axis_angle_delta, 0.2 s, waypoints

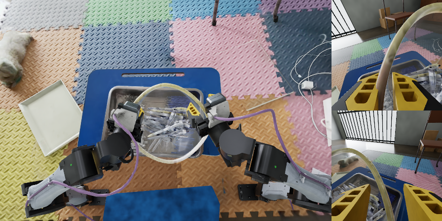R 245 -104 292, 92 37 -16, 38 -93 2, 51. L 249 93 257, 92 -29 -27, -33 -93 -12, 12. Camera 4 -25 871, 36 4 -93, -3 -100 -5

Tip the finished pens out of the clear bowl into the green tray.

right position: -1.8 -0.8 2.8; rotation: 0.10 -0.99 -0.04 12.1; gripper: 6.0
left position: 0.2 0.8 1.6; rotation: -0.78 -0.51 0.35 3.9; gripper: 0.0
